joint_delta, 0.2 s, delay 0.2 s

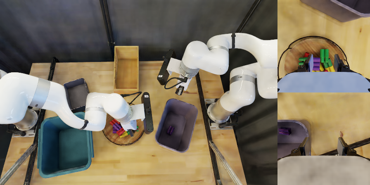R joints 164 44 -182 22 -3 65 8, 78 -301 194, 1 0 -100, 92 -40 1, 59. L joints -25 24 18 73 -9 36 -5, -79 -66 122, 1 -23 -97, -100 -5 0, 49. Camera -320 -88 991, 43 0 -90, -4 -100 -1

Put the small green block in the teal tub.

R483499475501484500478501 L508529490508491488505498
